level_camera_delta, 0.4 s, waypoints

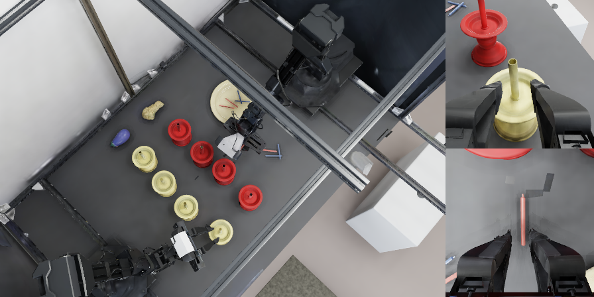R 54 1426 431, -14 98 -17, -77 0 64, 17. L -35 1344 131, 82 38 43, 46 0 -89, 26. Camera 1462, 0 96 29, 100 0 0

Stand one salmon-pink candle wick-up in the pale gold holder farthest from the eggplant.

R493518493499499501499 L516514510500499499499
